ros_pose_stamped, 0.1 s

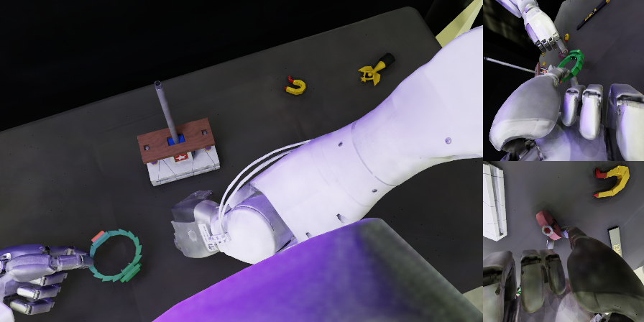R 374 21 25, 23 -12 -97, -47 -88 0, 25, tips -29 -79 199, -24 -109 196, -14 -76 99, 6 -79 90, 22 -88 79. L 386 212 78, -32 -90 -28, 27 20 -94, 10, tips -40 86 192, -38 103 191, -18 73 100, 1 74 93, 22 80 85. Camera 187 29 789, 35 -14 -93, -37 -93 0
right_pose: {position: {x: 0.3738, y: 0.0211, z: 0.0253}, orientation: {x: 0.962, y: -0.238, z: 0.128, w: 0.030}}
right_gripper: {position: 0.0253}
right_thumb: {thumb_x: -0.0295, thumb_y: -0.0788, thumb_z: 0.1993}
right_index: {index_x: -0.0244, index_y: -0.1088, index_z: 0.1961}
right_middle: {middle_x: -0.0136, middle_y: -0.0764, middle_z: 0.0995}
right_ring: {ring_x: 0.0059, ring_y: -0.0790, ring_z: 0.0902}
right_little: {little_x: 0.0222, little_y: -0.0878, little_z: 0.0792}
left_pose: {position: {x: 0.3859, y: 0.2118, z: 0.0780}, orientation: {x: -0.210, y: -0.774, z: 0.596, w: 0.048}}
left_gripper: {position: 0.0105}
left_thumb: {thumb_x: -0.0401, thumb_y: 0.0863, thumb_z: 0.1923}
left_index: {index_x: -0.0378, index_y: 0.1034, index_z: 0.1911}
left_middle: {middle_x: -0.0183, middle_y: 0.0733, middle_z: 0.0999}
left_ring: {ring_x: 0.0010, ring_y: 0.0742, ring_z: 0.0930}
left_little: {little_x: 0.0216, little_y: 0.0803, little_z: 0.0853}

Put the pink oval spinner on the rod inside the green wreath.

right_pose: {position: {x: 0.3739, y: 0.0209, z: 0.0213}, orientation: {x: 0.963, y: -0.236, z: 0.127, w: 0.030}}
right_gripper: {position: 0.0276}
right_thumb: {thumb_x: -0.0294, thumb_y: -0.0789, thumb_z: 0.1993}
right_index: {index_x: -0.0243, index_y: -0.1086, index_z: 0.1960}
left_pose: {position: {x: 0.3856, y: 0.2116, z: 0.0779}, orientation: {x: -0.209, y: -0.774, z: 0.596, w: 0.048}}
left_gripper: {position: 0.0000}
left_index: {index_x: -0.0378, index_y: 0.1033, index_z: 0.1910}
left_ring: {ring_x: 0.0011, ring_y: 0.0741, ring_z: 0.0931}
